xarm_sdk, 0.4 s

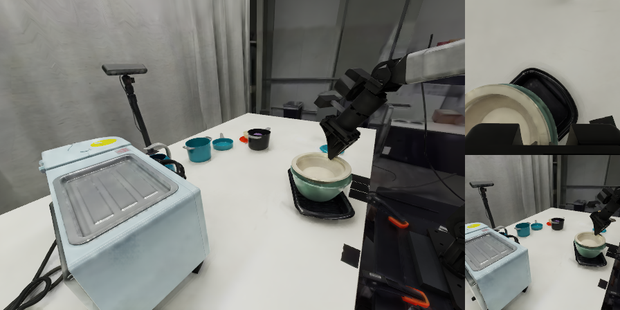R 275 -151 120, 49 -9 -87, -35 -93 -10, 13. Camera 265 423 388, 50 -73 -46, -84 -54 -5
arm.set_servo_cartesian([274.9, -150.5, 119.7, -173.5, -29.3, -23.8])
arm.set_gripper_position(153)

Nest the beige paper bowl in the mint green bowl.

arm.set_servo_cartesian([271.5, -151.0, 112.6, -174.2, -30.8, -23.2])
arm.set_gripper_position(130)
